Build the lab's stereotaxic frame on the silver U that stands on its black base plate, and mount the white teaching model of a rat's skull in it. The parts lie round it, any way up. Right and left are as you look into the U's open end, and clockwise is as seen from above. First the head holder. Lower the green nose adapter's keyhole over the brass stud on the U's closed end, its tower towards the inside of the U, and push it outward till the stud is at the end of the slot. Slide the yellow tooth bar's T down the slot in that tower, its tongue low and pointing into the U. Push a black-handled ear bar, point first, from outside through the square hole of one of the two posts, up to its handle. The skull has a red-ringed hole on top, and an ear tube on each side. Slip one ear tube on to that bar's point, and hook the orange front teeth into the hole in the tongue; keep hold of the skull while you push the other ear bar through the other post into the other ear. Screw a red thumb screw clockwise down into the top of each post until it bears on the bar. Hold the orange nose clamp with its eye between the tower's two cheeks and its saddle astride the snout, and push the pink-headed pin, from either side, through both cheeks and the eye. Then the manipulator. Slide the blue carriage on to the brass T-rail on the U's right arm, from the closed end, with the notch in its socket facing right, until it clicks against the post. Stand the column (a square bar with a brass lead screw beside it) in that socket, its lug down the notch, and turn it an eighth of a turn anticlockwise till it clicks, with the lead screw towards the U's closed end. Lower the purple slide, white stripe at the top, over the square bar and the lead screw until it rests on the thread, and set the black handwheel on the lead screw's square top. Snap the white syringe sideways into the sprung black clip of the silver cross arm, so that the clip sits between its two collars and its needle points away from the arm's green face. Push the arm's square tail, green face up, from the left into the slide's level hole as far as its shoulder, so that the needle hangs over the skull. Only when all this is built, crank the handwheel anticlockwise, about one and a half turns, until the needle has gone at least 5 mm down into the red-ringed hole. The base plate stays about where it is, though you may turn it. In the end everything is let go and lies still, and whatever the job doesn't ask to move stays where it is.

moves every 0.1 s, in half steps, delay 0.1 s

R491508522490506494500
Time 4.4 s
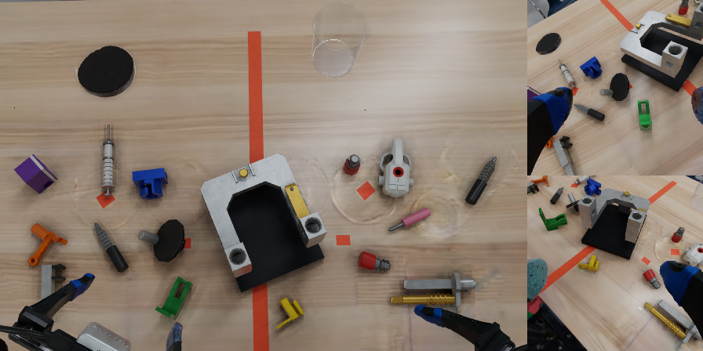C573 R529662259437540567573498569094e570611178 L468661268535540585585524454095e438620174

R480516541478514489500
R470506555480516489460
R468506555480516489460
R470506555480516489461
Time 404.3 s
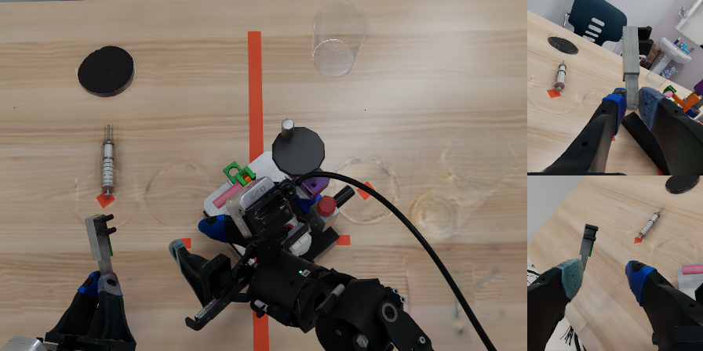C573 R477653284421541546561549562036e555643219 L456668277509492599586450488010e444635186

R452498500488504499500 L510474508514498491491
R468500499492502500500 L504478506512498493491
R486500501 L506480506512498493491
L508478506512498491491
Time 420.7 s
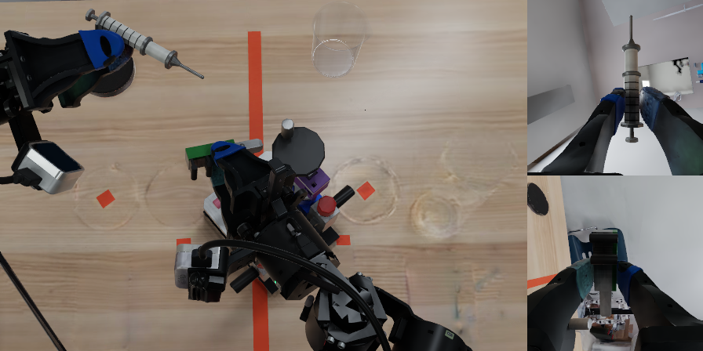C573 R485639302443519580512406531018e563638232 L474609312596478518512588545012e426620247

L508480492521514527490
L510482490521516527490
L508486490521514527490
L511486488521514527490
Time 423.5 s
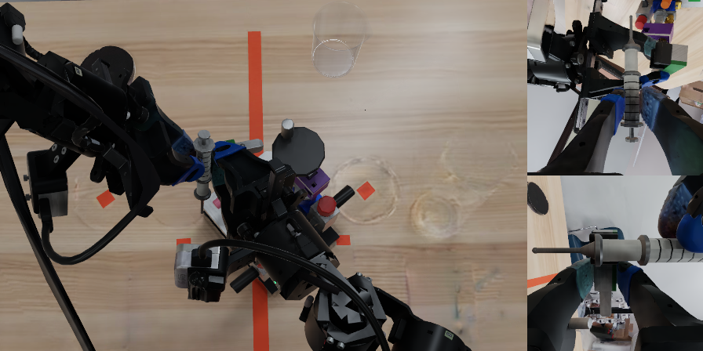C573 R485639302443519580512406531018e563638232 L486630292559580490469535588012e422597253

L504504502
hold
hold
hold
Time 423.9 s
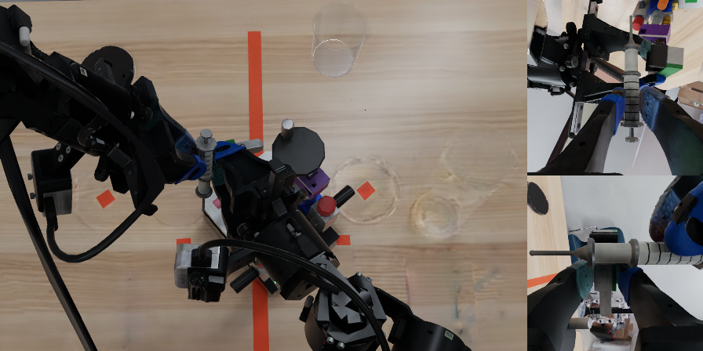C573 R485639302443519580512406531018e563638232 L486631292559580491468534589012e422598254

L502500500498502498490
R500498500 L502502502
L500504504498502498490
L498504504
L498504504498502498490
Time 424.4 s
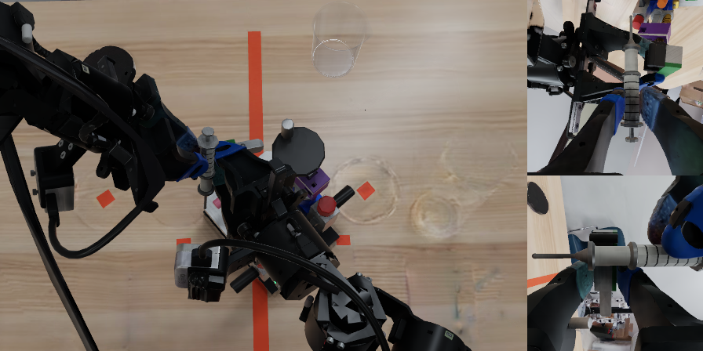C573 R485639302443519580512406531018e563638232 L486632293559580490469534589012e423598254

L500504504
R498500500 L498504506
R496500498500498502490 L496502508
R496500496 L494502508502500500490
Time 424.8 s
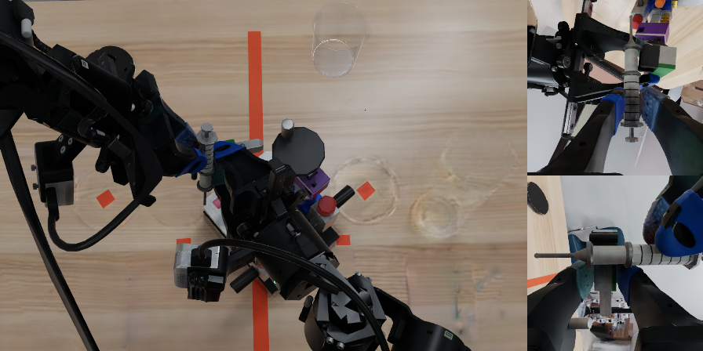C573 R485639302443519580513406531018e563638232 L486632294560580489470534589012e423598255

R498500496 L496500508
R498498498 L496502504
R498496500 L496506502
R498494500502500502490 L494508502502498502490
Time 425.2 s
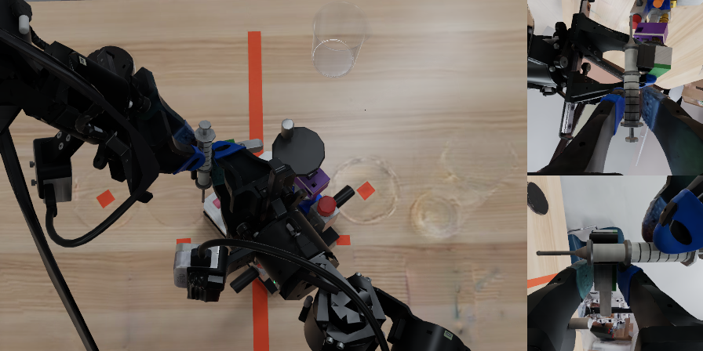C573 R485639302443519580512406531018e563638232 L486633295560579489471534589012e423598255

R498492500 L494508502
R496496498 L496504504508500502490
R494498494500496502490 L498500506510502502490
R492498492 L496496508512500503490
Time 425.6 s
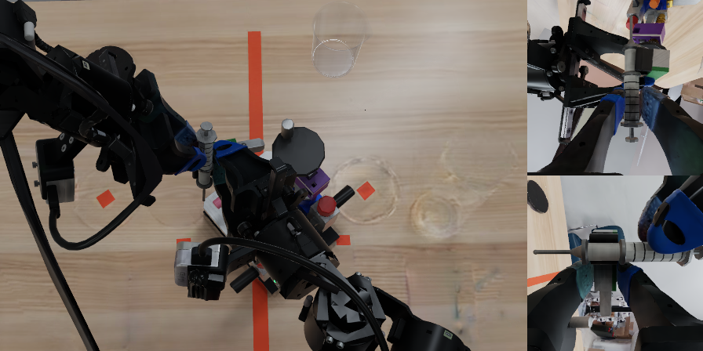C573 R486639302444519580513406531018e563638232 L486634295559580491471531590012e423599255

R492498492 L494496510512500503490
R492498492500496502490 L492498510512500503490
R492496494 L491498512512498503490
R492496492 L491498514510496504490
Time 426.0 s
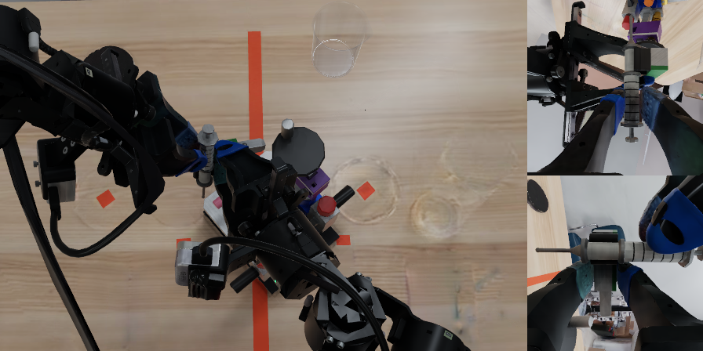C573 R486639302444519581513406531018e563638232 L486634295558581495473525593012e423599254

R490498492500494502490 L489500516506496504490
R490498492500494502490 L487502515504496504490
R492498492 L487502515504496504490
R494498494 L492500510
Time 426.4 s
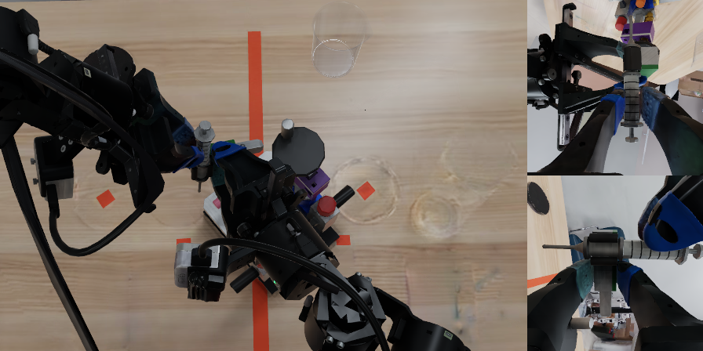C573 R485640302443519580513406531018e563638232 L485634297556583497471522593012e422599254

R496498494 L492500510
R500498498500498500490 L496500504500498500490
R506498504500502498490 L502498500498500498490
R506496508 L502498498
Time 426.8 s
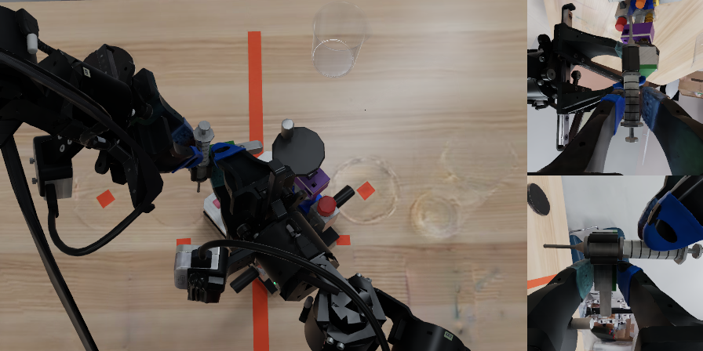C573 R485639301443519580513406531018e563638232 L485634297556583497472523593012e422599254

R510498510502504498490 L504496498498500496490
R511498513 L506496494498502496490
R510500510 L504496496
R508500508
R508500508
R510500510
R510500510
R506500506
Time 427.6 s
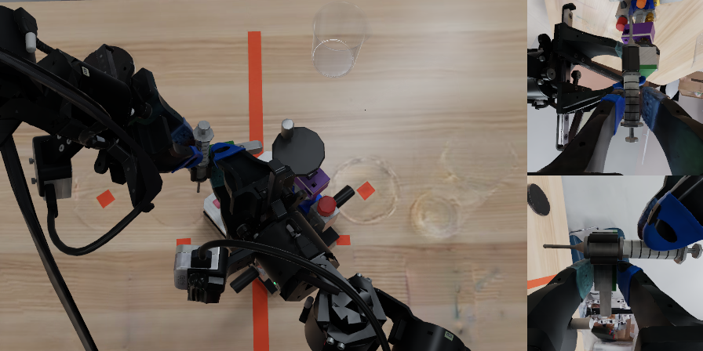C573 R485639301443519580513406532018e563638232 L485634297556582497472523593012e422599254

R506502506
R506502506
R506502504
R504500502
R504500502
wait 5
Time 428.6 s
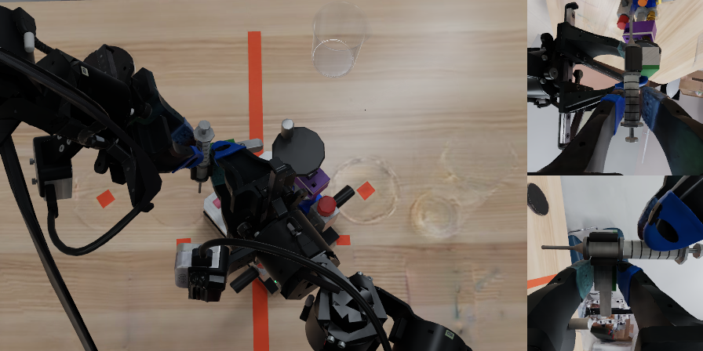C573 R485639302443519580513406531018e563638232 L485634296557582497472524593012e422599254

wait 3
L498500504500500502518
L496500506502498502518
L496500506502498502514
R496502498 L494500508
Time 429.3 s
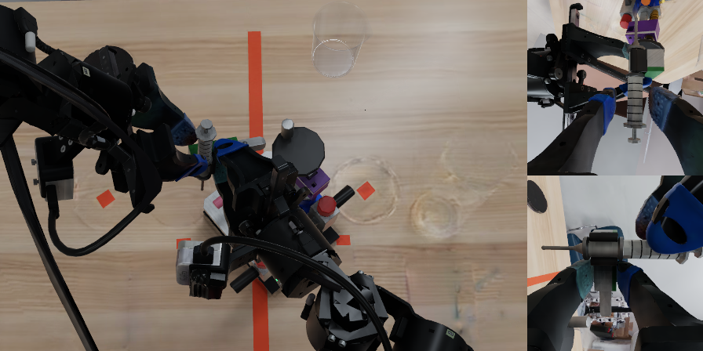C573 R486639302443519580513406531018e563638232 L486633296558581495473525593027e422599254

R496502498 L482484509
L467468513504494502500
L465460514506494502500
L463462514504494502500
